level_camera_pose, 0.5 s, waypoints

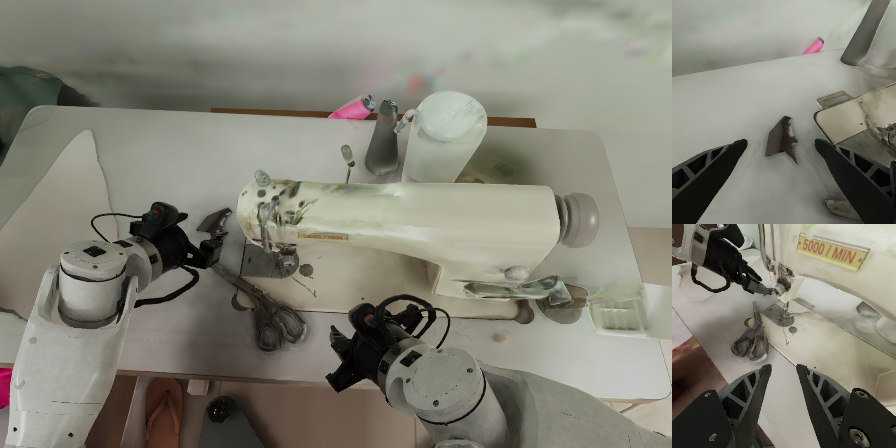R 14 678 218, -44 69 58, 76 -5 64, 32. L -238 749 420, 35 63 70, 89 0 -45, 82. Camera 777, 0 87 50, 100 0 0
R504669305456569558576495564032 L440687355535563570589500455082

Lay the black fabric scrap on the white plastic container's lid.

L441688356536563569589500454071
